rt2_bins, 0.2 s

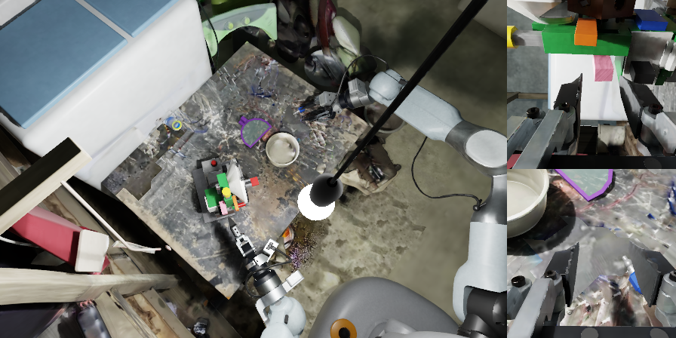R 630 -561 70, 67 39 -63, 59 -79 13, 41. L 621 -81 192, 90 -44 -1, -1 -1 -100, 31. Camera 483 17 1099, 17 -28 -94, -85 -53 0

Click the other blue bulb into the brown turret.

0 127 115 124 132 135 120 140 128 128 128 128 128 128 170
